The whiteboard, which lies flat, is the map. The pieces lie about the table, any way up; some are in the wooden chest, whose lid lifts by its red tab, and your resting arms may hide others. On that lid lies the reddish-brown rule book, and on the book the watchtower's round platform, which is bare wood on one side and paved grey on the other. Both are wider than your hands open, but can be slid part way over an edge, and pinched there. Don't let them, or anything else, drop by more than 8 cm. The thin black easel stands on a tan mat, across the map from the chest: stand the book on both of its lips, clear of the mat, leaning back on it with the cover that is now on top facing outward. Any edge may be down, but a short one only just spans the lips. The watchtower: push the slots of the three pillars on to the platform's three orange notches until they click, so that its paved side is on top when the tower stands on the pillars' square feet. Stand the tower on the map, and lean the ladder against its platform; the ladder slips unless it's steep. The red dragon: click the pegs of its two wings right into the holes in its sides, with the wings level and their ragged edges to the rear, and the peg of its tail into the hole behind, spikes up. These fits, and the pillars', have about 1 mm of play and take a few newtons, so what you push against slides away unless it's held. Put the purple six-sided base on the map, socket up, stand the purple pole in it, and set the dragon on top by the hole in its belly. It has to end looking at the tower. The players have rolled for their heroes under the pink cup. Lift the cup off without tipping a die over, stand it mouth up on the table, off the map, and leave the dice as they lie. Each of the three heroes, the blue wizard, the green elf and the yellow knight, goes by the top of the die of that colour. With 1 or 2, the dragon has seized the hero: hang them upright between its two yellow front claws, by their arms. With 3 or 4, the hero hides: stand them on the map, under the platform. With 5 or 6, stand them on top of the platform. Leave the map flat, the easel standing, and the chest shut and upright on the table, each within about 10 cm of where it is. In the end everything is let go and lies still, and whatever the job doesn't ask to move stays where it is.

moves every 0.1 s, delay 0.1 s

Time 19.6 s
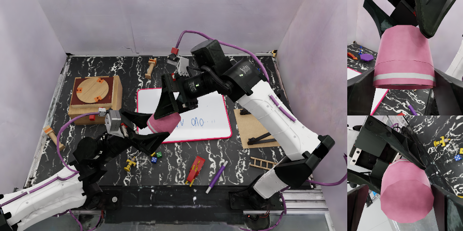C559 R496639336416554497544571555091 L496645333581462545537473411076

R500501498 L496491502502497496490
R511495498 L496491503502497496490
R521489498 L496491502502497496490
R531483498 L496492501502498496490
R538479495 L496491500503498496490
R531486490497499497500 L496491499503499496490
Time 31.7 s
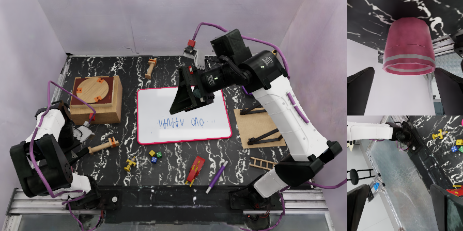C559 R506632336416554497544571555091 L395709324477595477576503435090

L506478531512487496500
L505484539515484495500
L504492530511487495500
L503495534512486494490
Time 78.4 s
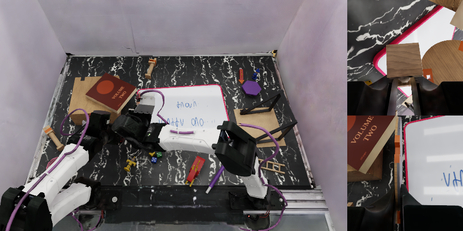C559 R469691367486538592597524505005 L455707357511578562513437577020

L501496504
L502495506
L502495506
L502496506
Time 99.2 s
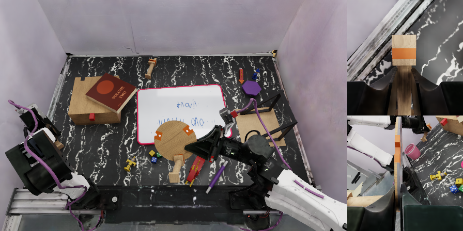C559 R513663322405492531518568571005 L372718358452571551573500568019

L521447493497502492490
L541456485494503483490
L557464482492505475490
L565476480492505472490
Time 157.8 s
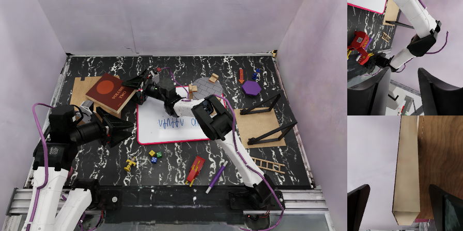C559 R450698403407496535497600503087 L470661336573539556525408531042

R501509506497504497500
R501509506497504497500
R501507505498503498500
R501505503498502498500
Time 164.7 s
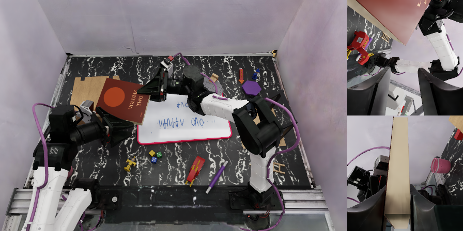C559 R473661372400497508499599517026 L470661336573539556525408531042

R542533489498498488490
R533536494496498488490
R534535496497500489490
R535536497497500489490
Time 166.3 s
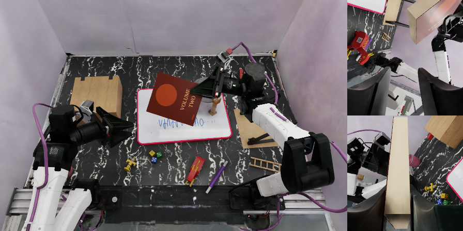C559 R519653368403502523514586550026 L470661336573539556525408531042

R534545484494509493490
R537542482497513493490
R536540481499516493490
R532544482498519494490
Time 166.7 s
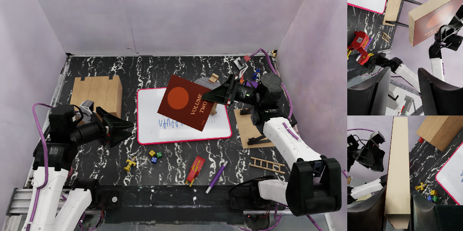C559 R529653362406501533521579558026 L470661336573539556525408531042

R529544488497522495490
R526542501495525497490
R525541512492528499490
R527538523490530501490
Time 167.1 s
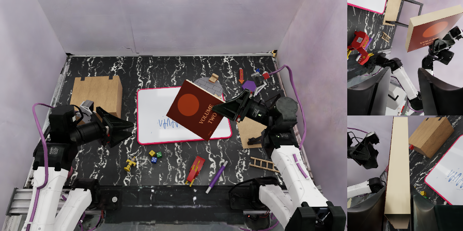C559 R538652352414494550534567566026 L470661336573539556525408531042

R531535531489532502490
R536531539488534503490
R540529544488535503490
R545528547487535503490
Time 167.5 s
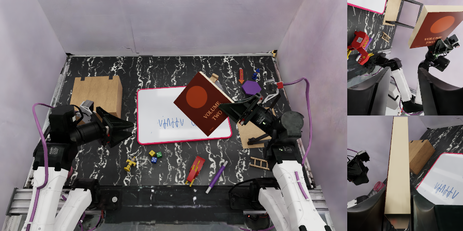C559 R543649354426487566545563563026 L470661336573539556525408531042

R549529549486535502490
R541532542485528502490
R543530540486526500490
R545526539487525498490
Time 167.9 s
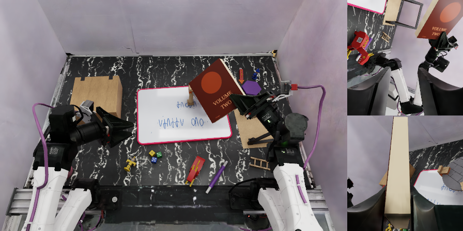C559 R553648362446485583557566549026 L470661336573539556525408531042

R543524536488523498490
R547524535489523496490
R550527532489522494490
R550532530487521494490
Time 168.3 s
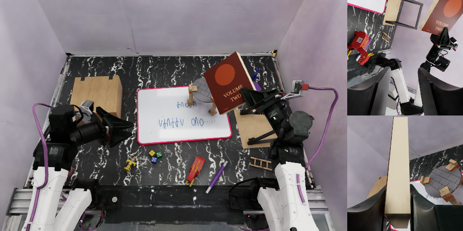C559 R565647368463486592567564537026 L470661336573539556525408531042

R552539526486520493490
R551544520485518492490
R552550516484516491490
R539545512485511493490
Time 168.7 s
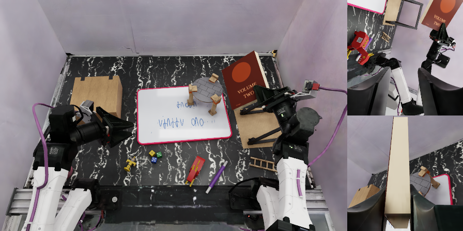C559 R580651372481492598577561520026 L470661336573539556525408531042

R531552506484506494490
R526559501483503495490
R528566496482502495490
R523565498483502497490
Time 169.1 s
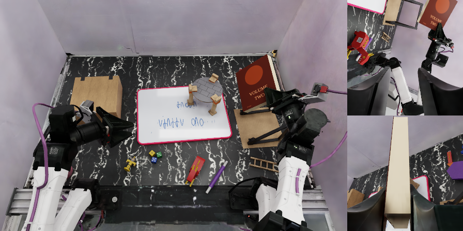C559 R587655372487496599582556513026 L470661336573539556525408531042

R517571493482499499490
R511571491483497500490
R509570488483496501490
R509565488484497501490
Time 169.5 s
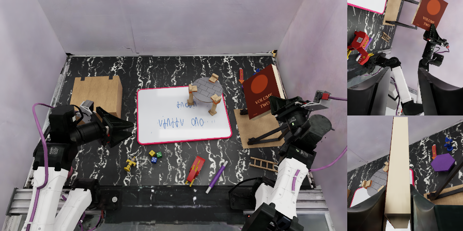C559 R594664369490502600585552507026 L470661336573539556525408531042

R506557490486496501490
R502550493487496503490
R501550496488496504490
R501549498488497506490
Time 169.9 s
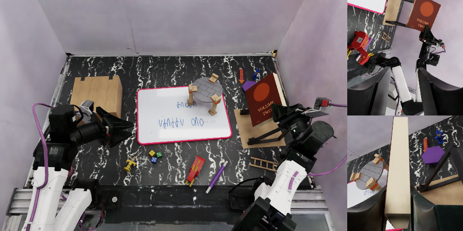C559 R597670366490506599587548506026 L470661336573539556525408531042

R503549498488497506490
R505547499489498506490
R505546499489498505490
R504545499490498505490
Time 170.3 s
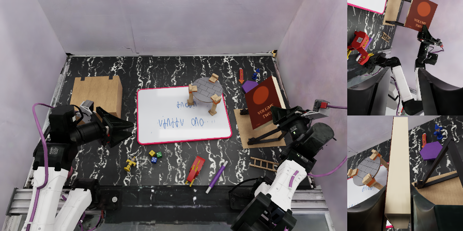C559 R598673365489507599587548506026 L470661336573539556525408531042

R502544498490498506490
R501542498490498506490
R500539498490498506490
R499537499490498506490
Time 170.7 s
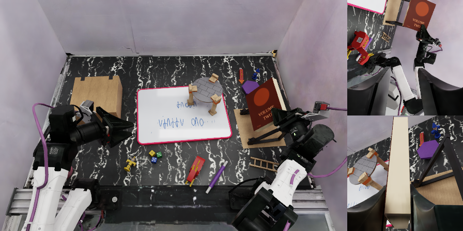C559 R599675365489507599588547506026 L470661336573539556525408531042

R499537499490499507490
R499538499489499507490
R499538499489499508490
R499535499490499507490
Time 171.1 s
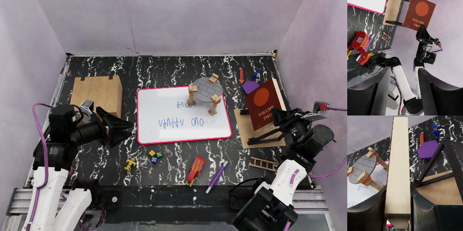C559 R599676365489508599588547506026 L470661336573539556525408531042

R498526498492499506490
R498515498495499504490
R498504499
hold
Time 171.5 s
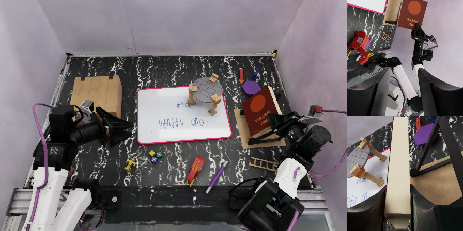C559 R599685365488516598585552502026 L470661336573539556525408531042

hold
hold
hold
hold
hold
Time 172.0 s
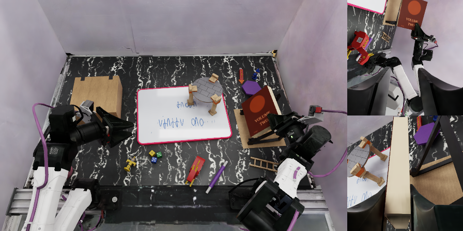C559 R598685365487516598585553503026 L470661336573539556525408531042

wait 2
R504504501
R507510501
R507510501
R507510501
R505508500503500498490
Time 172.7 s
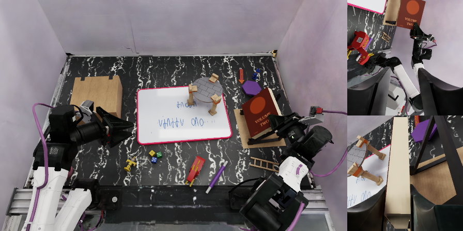C559 R600688365487518598583555501026 L470661336573539556525408531042

R505508501503500498490
R505509500
R504508500502500498490
R502505500502499497490
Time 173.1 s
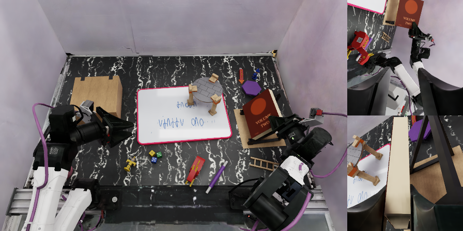C559 R602690365488517598583555501026 L470661336573539556525408531042

R502505500502499497490
R501506499502499498490
R501506499
R501506498
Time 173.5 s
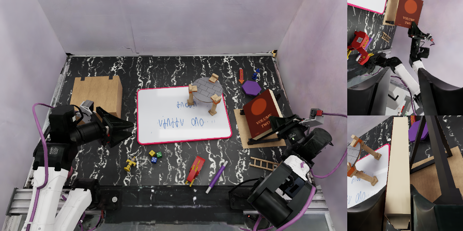C559 R603692366487517598584555502026 L470661336573539556525408531042

R500504499
R500502499
R499502499
R499503498
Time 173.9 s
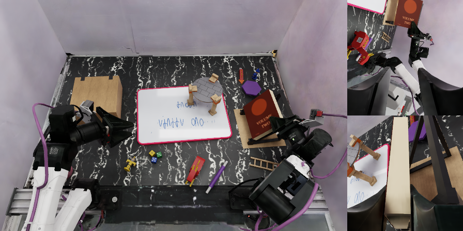C559 R603692366487516598584555502026 L470661336573539556525408531042

R499503498
R499503498
R499502499
R499502499
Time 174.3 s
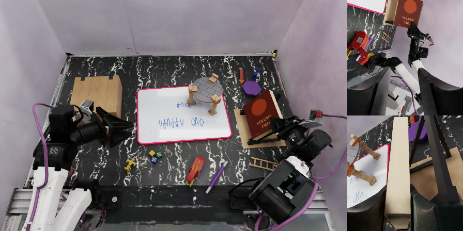C559 R603692366487515598584554503026 L470661336573539556525408531042

R500503499
R500503499
R500503499
R499503500
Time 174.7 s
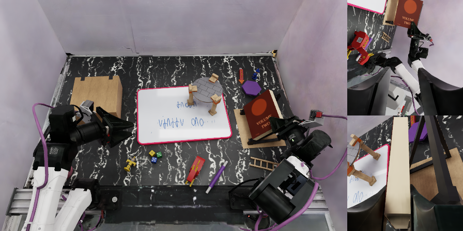C559 R603692366487515598585553503026 L470661336573539556525408531042

R499502500
R499502500
R500502500
R500502500
R500502499
R500502499
R500502499
R500502500
R500502500
R500502500
R500502499
R500502499
R500502500
R499502500499500500514
hold
R500502499
R502503500499502501493
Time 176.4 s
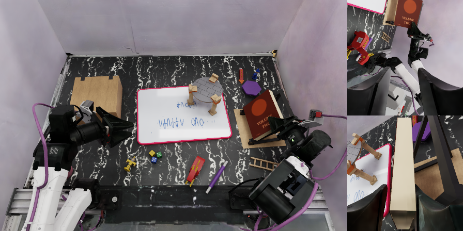C559 R602692365486514598585553505037 L470661336573539556525408531042

R503503500499502501491
R502503500499502501492
hold
hold
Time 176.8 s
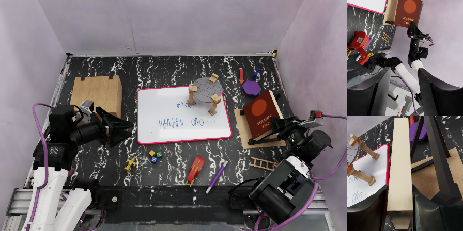C559 R603693365487515598585553503029 L470661336573539556525408531042

hold
hold
hold
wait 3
R500500500500500501507
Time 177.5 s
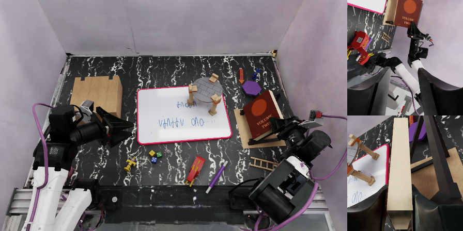C559 R603693365488515598585553503029 L470661336573539556525408531042

R500500500500500501507
R500501500499500500506
hold
hold
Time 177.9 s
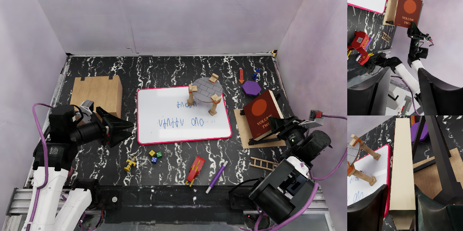C559 R603692365487514598584553503035 L470661336573539556525408531042

hold
hold
hold
hold
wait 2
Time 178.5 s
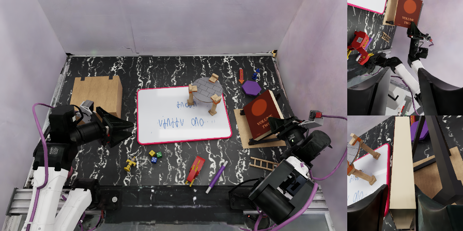C559 R603693365487515598584554503035 L470661336573539556525408531042

hold
hold
R502499496 L490508505503499507500
R502498492 L480516510505499515500
R502497488 L471523514508499522500
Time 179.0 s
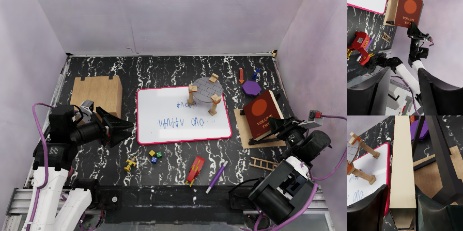C559 R603693365487516598584554503035 L469662337572540557527409530042

R502495486 L467525515509499526500
R501494486 L467526514511500528500
R499493486503497499500 L466525513512501530500
R497493486503496499500 L465525513513501530500
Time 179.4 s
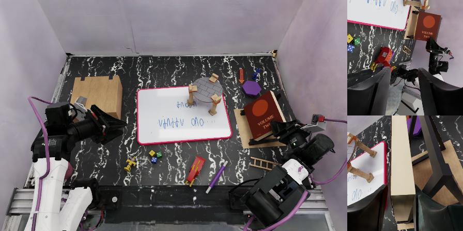C559 R605693361491518598584554498035 L460670342561550561545414526042

R497493486503496499500 L463524515513500531500
R496493485503495498500 L463524516513500531500
R495492485503495498500 L462526516512499531500
R495492486503495498500 L461528518512499531500
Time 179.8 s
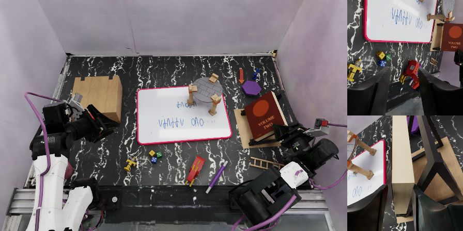C559 R606693357491518598584555497035 L451676345547558567566427517042

R495491486503495498500 L459530520511498531500
R495490486503495498500 L459528521512498531505
R496489486503494499500 L459526522513498531505
R494486492504493498500 L458525523514498531500
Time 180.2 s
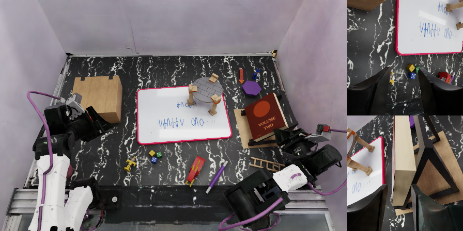C559 R606694352493519598583555495035 L442685349531562572583445511045

R495484497505493497500 L457522523514497532500
R495482501506493496500 L456519524515497532500
R498482502506494496500 L457516524516497531500
R498482502506495496500 L466509519513498524500
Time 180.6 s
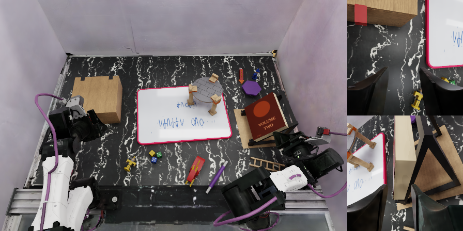C559 R605695350491520598582556496035 L433694354515562577594468508047

R499482502505495496500 L468505518513498522500
R500483502505496495500 L471501518512498520500
R501486502504497496500 L473504517511498519500
R500493501502499498500 L477504514509497517500
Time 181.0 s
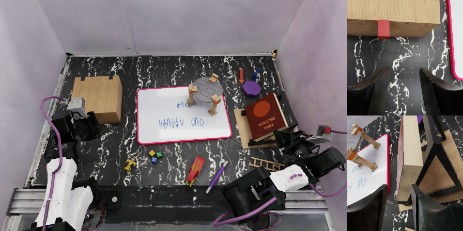C559 R605692351488517598584555501035 L426698357504557582599485506047

R500498500 L480502514508497513500
L484501514507497510500
L487501514505498507500
L489501513505498506500
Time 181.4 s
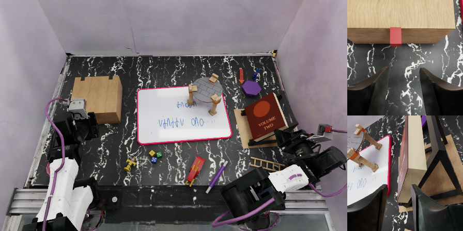C559 R604690351487515598585553503035 L422700360498554584600495506047

L490501512504498505500
L491501511504498505500
L492500509504498505500
L493499507504498504500
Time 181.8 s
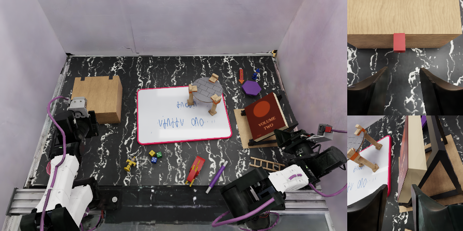C559 R604690351487515598585553503035 L420702363496553585600498506047

L494498504504498503500
L494498503503499503500
L495498502503499503500
L496499502502499502500
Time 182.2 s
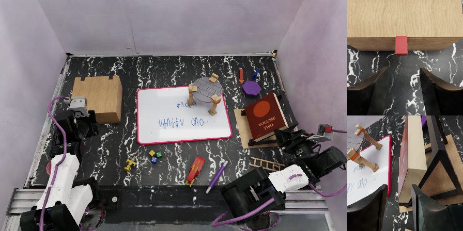C559 R604690351487515598585553503035 L420702364495551586600499506047

L496499502
L497499501
L498499501
hold
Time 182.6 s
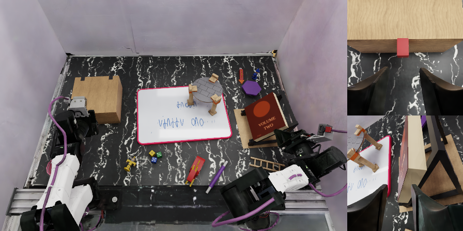C559 R604690351487515598585553503035 L419701364494550586600500507047

hold
hold
hold
L499504505
L499507511
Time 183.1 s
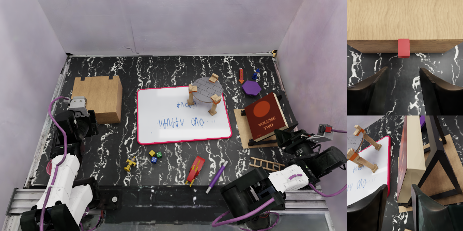C559 R605690351488516598585553502035 L419701364494550587600500507047

L499507510
L499507512
L500503512
L500499513503500501500
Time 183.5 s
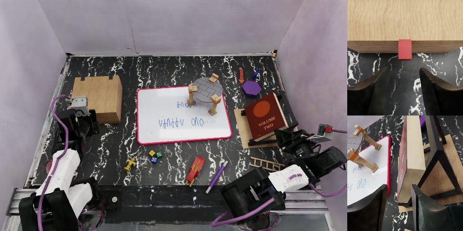C559 R605690351488516598585553502035 L418705367494553585600500508047

L501500513
L501499512
L502498511
L503498510
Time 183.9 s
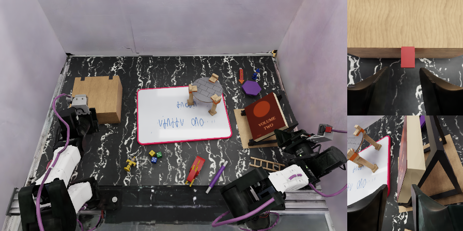C559 R605690351488516598585553502035 L417707369493552585600501508047

L503497510503501499500
L504497509503501499500
L504497509
L504497507502501499495
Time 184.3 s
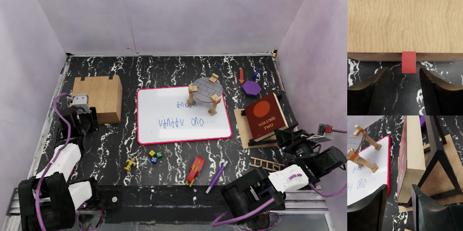C559 R605690351488516598585553502035 L417708371492552585600501508047

L504497505502501499495
L505496504501501499493
L505496503501501499493
L505497503501501499494
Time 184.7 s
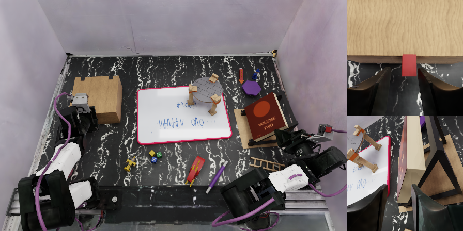C559 R605690351488516598585553502035 L417708372492551586600501508040

L505497503
L504497503
L502497502
L501497502
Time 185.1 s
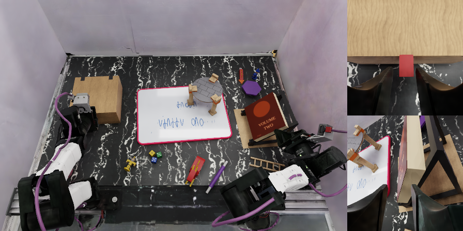C559 R605690351488516598585553502035 L418708372493551586600501507036

L500497502501499499495
L500497502501499499495
L500497502501500500493
L500497502500500500493
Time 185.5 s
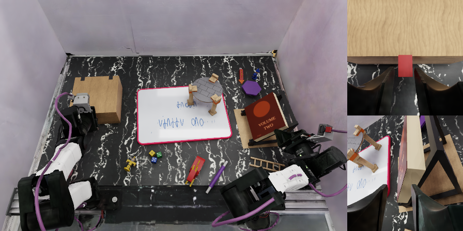C559 R605690351488516598585553502035 L418708372493551586600500508031

L500497502500500500493
L499498501500500500493
L499499501500500500493
L500500500500500500493
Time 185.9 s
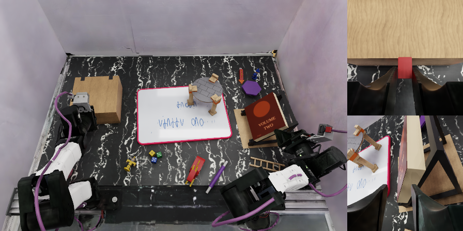C559 R605690351488516598585553502035 L418707373493550586600500507022

L499501499500500500493
L499500499500500500493
L499501499500500500495
L499500499500500500495
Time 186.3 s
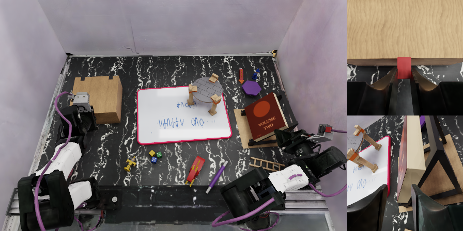C559 R605690351488516598585553502035 L418707373494550586600500507018

L500501500500500500506
L499501499
L499501499
hold
L499481501
L499461502502500501500
L499443506
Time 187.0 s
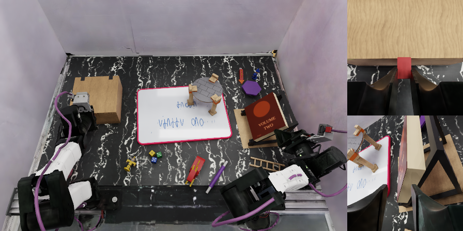C559 R605690351487516598585553502035 L418706373494551586600500507019

L499432511505500501500
L499432517505500501500
L499436521505500501500
L498439526504499501500
